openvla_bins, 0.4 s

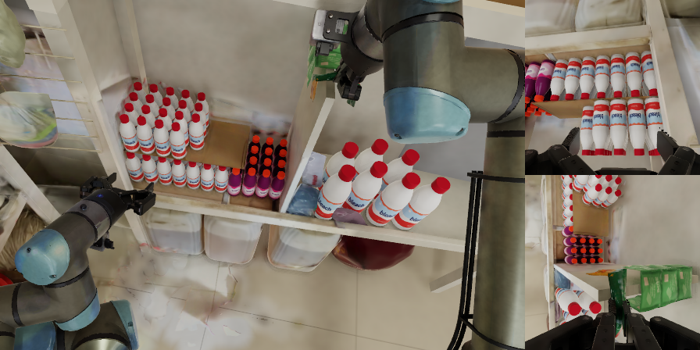R 142 -179 619, -7 4 100, 16 -99 5, 9. L -306 14 822, 13 -40 91, -96 -27 2, 87. Camera 1469, 13 -52 -84

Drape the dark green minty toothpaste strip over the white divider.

126 135 143 128 128 128 0 128 128 128 128 128 128 254
